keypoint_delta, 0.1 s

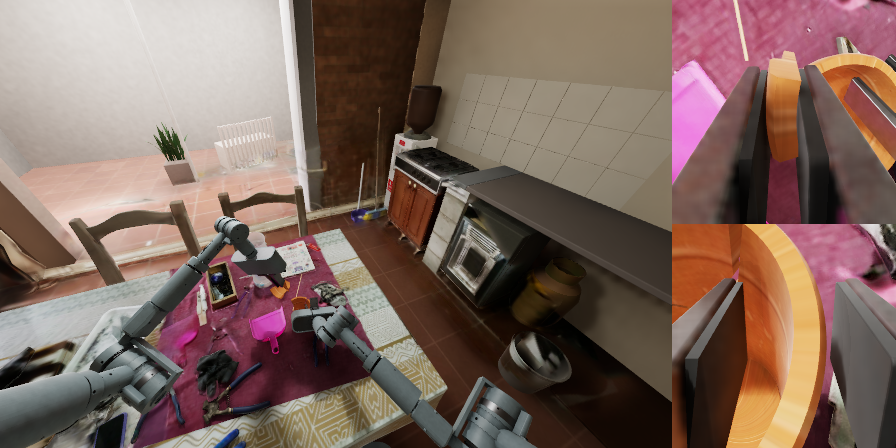R -94 779 499, -24 67 70, 97 13 21, 29. L -203 668 533, 33 94 12, 93 -30 -20, 8. Base. Camera 862, 0 60 80, 100 0 0

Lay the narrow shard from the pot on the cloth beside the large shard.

R500500500492498499511501503 L491506497508491528518491519 B500500500
